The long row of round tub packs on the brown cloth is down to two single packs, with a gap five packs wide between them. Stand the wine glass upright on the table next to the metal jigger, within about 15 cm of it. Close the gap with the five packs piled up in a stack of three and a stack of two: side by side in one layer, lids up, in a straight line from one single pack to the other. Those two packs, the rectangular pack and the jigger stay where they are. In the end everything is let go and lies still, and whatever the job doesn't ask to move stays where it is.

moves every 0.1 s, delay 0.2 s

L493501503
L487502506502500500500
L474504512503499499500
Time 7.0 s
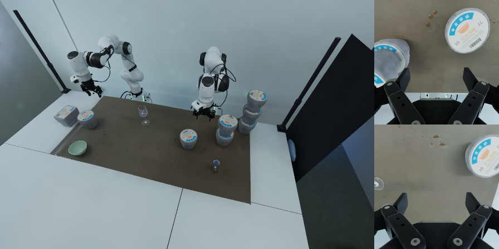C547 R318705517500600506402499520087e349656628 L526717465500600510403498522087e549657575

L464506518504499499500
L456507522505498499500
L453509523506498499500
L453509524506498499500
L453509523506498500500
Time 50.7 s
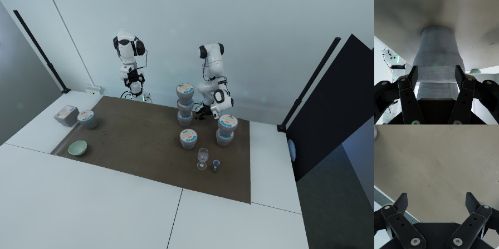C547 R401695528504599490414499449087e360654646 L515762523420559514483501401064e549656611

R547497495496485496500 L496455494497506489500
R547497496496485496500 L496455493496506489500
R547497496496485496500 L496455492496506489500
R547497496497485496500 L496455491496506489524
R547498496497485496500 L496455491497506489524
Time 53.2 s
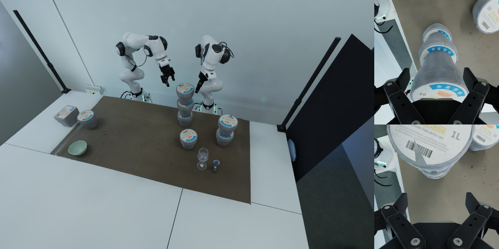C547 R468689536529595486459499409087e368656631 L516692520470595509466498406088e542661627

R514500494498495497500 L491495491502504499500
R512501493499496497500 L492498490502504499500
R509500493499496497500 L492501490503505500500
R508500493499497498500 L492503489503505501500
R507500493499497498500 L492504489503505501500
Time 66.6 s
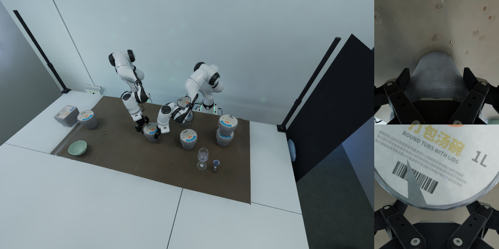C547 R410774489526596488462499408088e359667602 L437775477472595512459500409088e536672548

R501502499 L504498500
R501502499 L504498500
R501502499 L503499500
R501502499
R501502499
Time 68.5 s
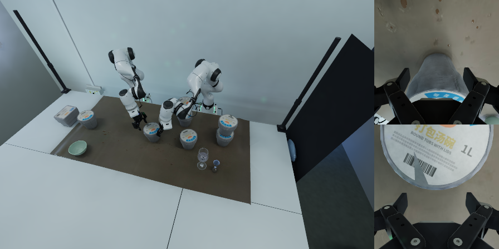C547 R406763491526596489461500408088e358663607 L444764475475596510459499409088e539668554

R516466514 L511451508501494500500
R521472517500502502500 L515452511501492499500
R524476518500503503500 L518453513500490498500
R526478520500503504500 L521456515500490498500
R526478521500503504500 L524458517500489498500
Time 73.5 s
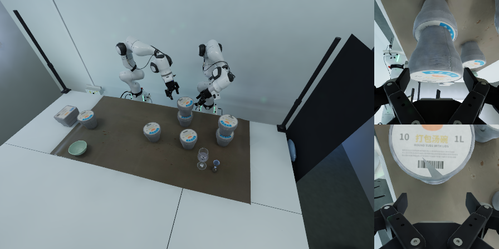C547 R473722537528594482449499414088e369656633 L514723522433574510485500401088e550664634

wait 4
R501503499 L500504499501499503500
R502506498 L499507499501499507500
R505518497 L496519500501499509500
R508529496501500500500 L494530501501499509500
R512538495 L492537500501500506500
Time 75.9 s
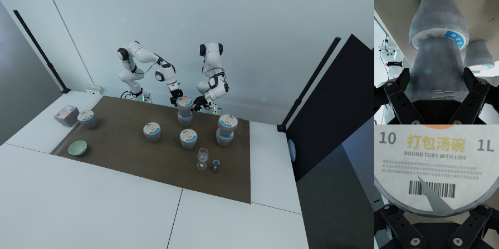C547 R481739534526595482449498414088e373660621 L505740526425566510486500401088e552664635

R510467497 L496465502
R510472498 L497472504
R510480500501499497500 L497481505
R510486501501499497500 L498487506
R510489501501499497500 L498490506502502498500
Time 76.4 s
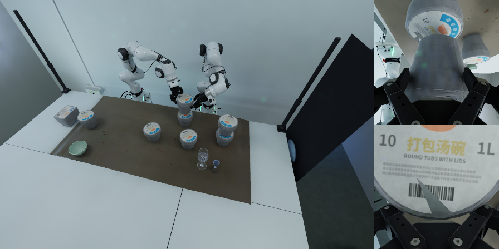C547 R481731533525595482449497414088e373659621 L504731524424565508488498401088e552665636

R510490501501499497500 L498491506502502498500
R510490501501499497500 L498491506502502498500
R510490501501499497500 L498491506502502498500
R510490501501499497500 L498492506
R509492501501499497500 L497494505
R508495501501499497500 L497497505
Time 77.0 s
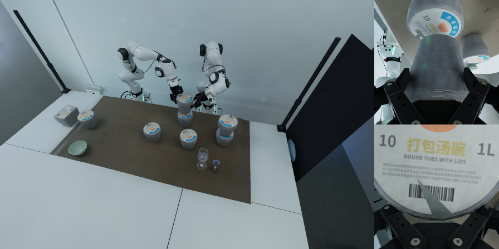C547 R482730533525595482449497414088e373659621 L504730524425565509487499401088e552665636

R508496501501499497500 L497498505
R508496501501499497500 L497498505
R508496501501499497500 L497498505
R508496501501499497500 L497498505
R508496501501499497500 L497498505
R508496501501499497500 L497498505
R508496501 L497498505
R507496500 L496498504
R507496500 L496499504
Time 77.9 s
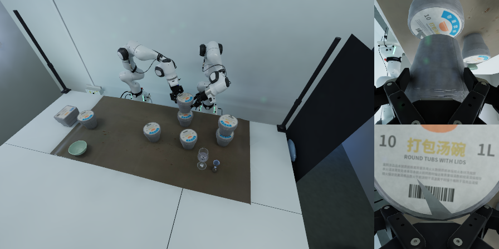C547 R482729533525595482449498414088e373659622 L504729525425566509487500401088e552665636

R507497500 L496499504
R507497500 L496499504
R507497500 L496499504
R507497500 L496499504
R507497500 L496499504
R507497500 L496499504
R507497500 L496499504
R501496498 L489498502
R494496496501500498500 L482498500
R480496492501500499500 L468498495500502499500
R468496488501500500500 L455498491500503499500
R460496485501501501500 L446498488500503500500
R454497485 L439499487500504501500
R452499485500502501500 L437500487501505501500
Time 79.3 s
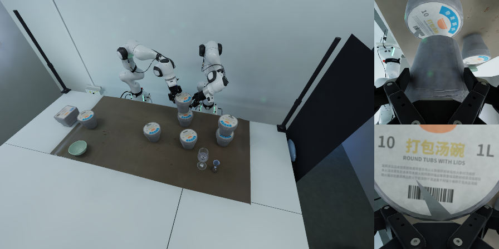C547 R477728532524596484449499414088e372659623 L500728524428568508488499401088e551665636

R452500484 L436500487502505502500
R451501485500502500500 L435500487503505502500
R451501485 L434499488503505502500
R451502485500501500500 L433499488503504502500
R450502486 L432500489503504503500
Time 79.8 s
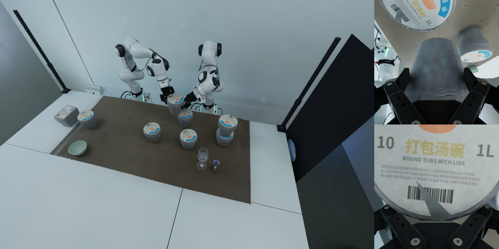C547 R461727527521597486448499415088e368657628 L483728519430571508487498401088e550662631

R450502487500501500500 L432500490502504503500
R451503488 L432500491502504503500
R451503488 L432500492502503503500
R450504489500501499500 L431500492502503503500
R451504489 L431500493503503503500
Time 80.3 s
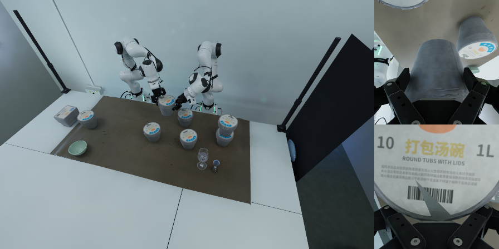C547 R443727523520597487448499415088e365655633 L466729515432573508486498401088e548659621

R450504490499500499500 L430500494503503503500
R450505490 L429500494503502503500
R451505491 L430500494502502503500
R451505492499500499500 L430501496502502503500
R451506493 L430502496502502502500
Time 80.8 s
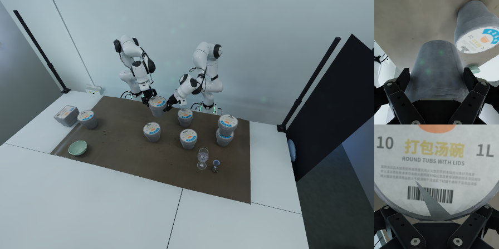C547 R425728520519598488449499414088e362654638 L448730512433574508487498401088e545656611

R453506494499500498500 L431502497502502502500
R453507494499499497500 L431502497502502501500
R453506494 L431503497
R453506495499499497500 L431503497502501502500
R454506495 L430503497502501502500
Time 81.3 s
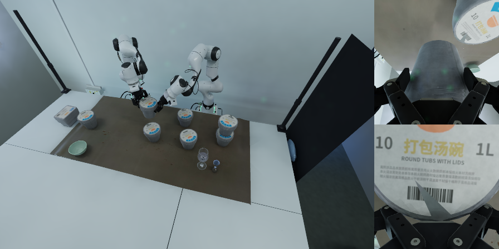C547 R406729518518598488451499413088e360654641 L430730511434575506489499401088e542655600

R454506496499499498500 L430504497502501503500
R455506496 L430504497502501503500
R456505497499499497500 L430504497502500504500
R456505498499498497500 L429503497502500505500
R457505498499498497500 L429503497502499506500
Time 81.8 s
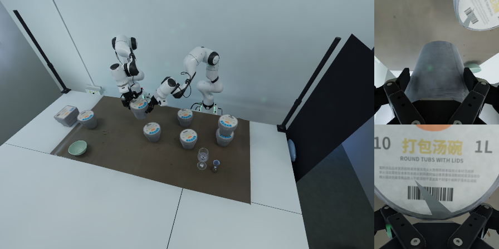C547 R387730516519598489454499411088e358653642 L412732510436576504492499400088e538657587

R457505499499498497500 L428504497502499507500
R458505499500498497500 L428504496501498507500
R460505500500498497500 L429505496501498507500
R461505499500497496500 L429505495501498508500
R461506498500496496500 L429506494501497509500
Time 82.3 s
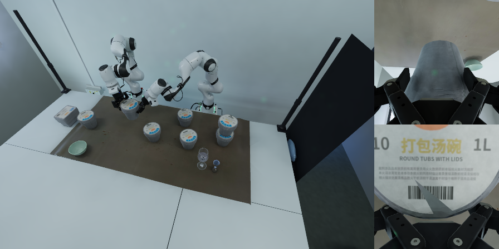C547 R368731514519598489457498410088e356653642 L394732511434575502495499400088e532661574

R462507497500496496500 L430507493501497509500
R461508496501496497500 L431508493501496510500
R460509495501496497500 L431508492500496510500
R461509494502495497500 L432509491500495510500
R461508494502494497500 L432509491499494511500
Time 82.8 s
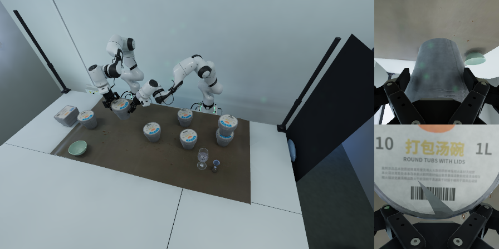C547 R349732515520597488462497408088e354653641 L375733512430571500500500400088e522668565

R460508494502494497500 L431509491499494512500
R461508494502493497500 L432509491498494513500
R461509494502493497500 L432511491498494514500
R461510495502493497500 L433512491498493514500
R463511495502493497500 L434513491497493514500
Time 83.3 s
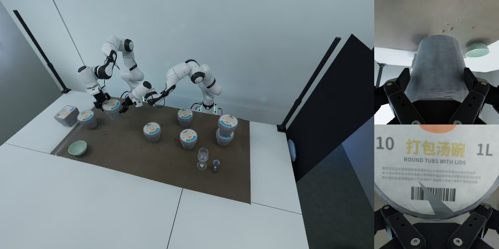C547 R331734515521597490468497405088e351654637 L356734514424565496506501400088e510677562

R463514495502493497500 L435517491497493513500
R464516495503493496500 L435519490496493513500
R468517496503494496500 L440520490496493513500
R471524495503494496500 L443527489496493513500
R474530495502494496500 L446533488495493512500
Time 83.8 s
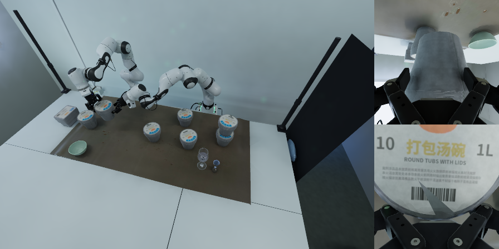C547 R313737515521597491476497403088e347655630 L338737516418556490513502401088e496689563

R482529496502495496500 L455532488495494511500
R491536495501496496500 L465538487495495509500
R499542495501497496500 L474544486495496508500e472566507
R506539495500498495500 L482539485495497507500e479556505
R511539497500499495500 L487538486495498506500
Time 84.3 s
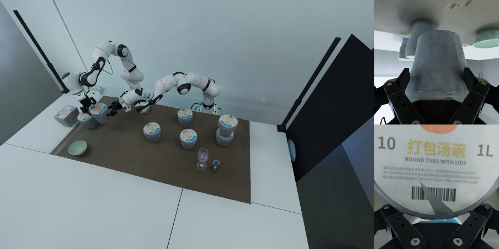C547 R300746515520598494481498402088e343657623 L324747517414549485519503402088e484706566

R513538500500499495500 L490536488495498506500
R514536501500500495500 L492534489495498505500
R515535502500500495500 L493533490496499505500
R515533503500500495500 L494531491496499505500
R514531503500500496500 L494529491496499505500
